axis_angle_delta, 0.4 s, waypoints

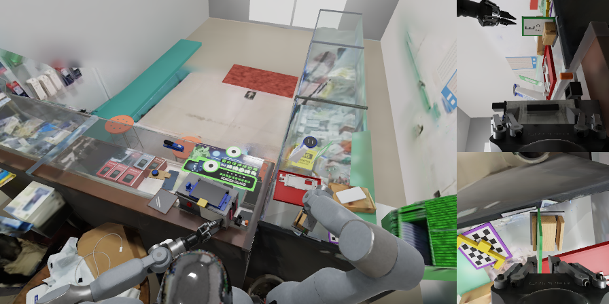R 385 -459 162, 31 -24 -92, 62 78 0, 18. L 400 -49 103, 51 -86 -8, -4 7 -100, 69. Camera -105 -49 1154, 67 -5 -74, -6 -100 1

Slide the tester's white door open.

right position: 0.0 0.0 0.0; rotation: 0.05 -0.46 -0.89 0.1; gripper: 1.8
left position: 0.4 -0.1 -0.1; rotation: 0.98 -0.21 -0.02 0.4; gripper: 4.3
